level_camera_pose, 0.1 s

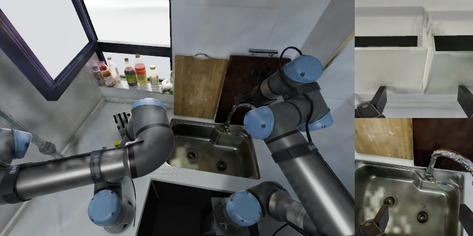R 323 466 491, -2 87 49, 100 2 0, 87. L -714 456 207, -69 72 10, 15 0 99, 88. Camera 1079, 0 76 66, 100 -1 0
R581617373498587549600502500087 L321614302431572510515500599088

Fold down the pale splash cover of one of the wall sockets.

L327613302434574512518500598088
